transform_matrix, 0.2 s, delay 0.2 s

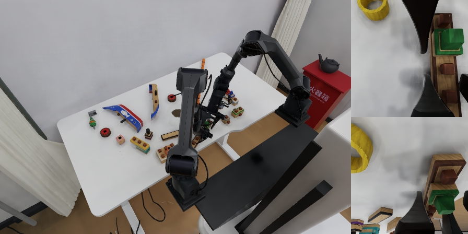R 228 -28 35, -19 45 -87, -93 -36 2, 58. L 212 23 21, 18 -46 -87, -93 -37 1, 42. Camera -257 508 932, 53 -37 -77, -57 -82 0
right matrix: 0.307 -0.932 -0.191 0.228 -0.816 -0.361 0.452 -0.028 -0.490 0.017 -0.871 0.035; gripper: 0.058
left matrix: 0.327 -0.928 0.178 0.212 -0.804 -0.372 -0.464 0.023 0.497 0.008 -0.868 0.021; gripper: 0.042

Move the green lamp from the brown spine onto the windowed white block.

right matrix: 0.307 -0.933 -0.190 0.228 -0.816 -0.361 0.452 -0.026 -0.490 0.016 -0.871 0.032; gripper: 0.053
left matrix: 0.324 -0.928 0.181 0.211 -0.804 -0.371 -0.465 0.020 0.499 0.005 -0.867 0.019; gripper: 0.037
